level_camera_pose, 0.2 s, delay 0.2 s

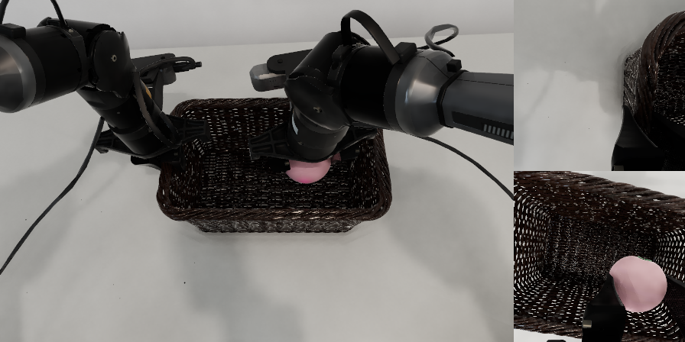R 41 491 307, -3 97 23, 99 -1 17, 55. L -138 511 318, 17 98 8, 99 -17 -2, 13. Camera 592, -4 86 51, 100 5 0
R510623327497597523599499517055 L465628330517598508599483498013

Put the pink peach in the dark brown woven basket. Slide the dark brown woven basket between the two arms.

R507635330498598520598498517014 L465628330517598508599483500000
